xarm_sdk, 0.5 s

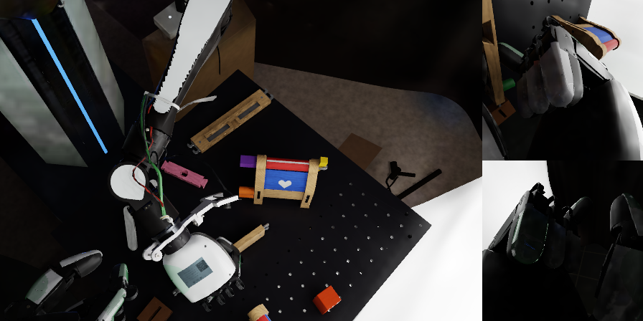R 427 -213 269, -32 93 18, -94 -30 -15, 21, tips 38 95 69, 39 49 74, 23 75 5, 40 72 -8, 55 70 -19. L 477 -96 27, -5 2 -100, 98 -21 -5, 9, tips 19 -89 78, 18 -52 80, 14 -73 18, 31 -73 7, 48 -74 -3. Camera 647 -201 913, -28 30 -91, 73 68 0
right.set_servo_cartesian([427.3, -213.4, 268.9, -39.0, 76.4, 69.5])
right.set_gripper_position(192)
right.move_thumb(38.1, 95.4, 69.5)
right.move_index(39.4, 48.7, 73.7)
right.move_middle(23.4, 74.6, 4.5)
right.move_ring(40.0, 72.2, -7.7)
right.move_little(55.1, 70.5, -19.5)
left.set_servo_cartesian([476.8, -96.1, 26.6, -176.9, -0.5, 77.7])
left.set_gripper_position(76)
left.move_thumb(18.7, -88.8, 78.3)
left.move_index(17.7, -52.4, 79.6)
left.move_middle(14.2, -73.1, 17.6)
left.move_ring(30.8, -73.5, 7.4)
left.move_little(47.7, -73.6, -3.0)

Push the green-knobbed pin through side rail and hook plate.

right.set_gripper_position(251)
right.move_thumb(38.1, 94.8, 69.4)
right.move_index(39.4, 49.2, 73.4)
right.move_middle(23.3, 74.6, 4.4)
left.set_servo_cartesian([477.0, -97.1, 26.3, -177.3, -0.2, 77.7])
left.set_gripper_position(196)
left.move_thumb(18.2, -92.6, 79.5)
left.move_index(17.8, -51.2, 80.0)
left.move_middle(14.2, -73.1, 17.7)
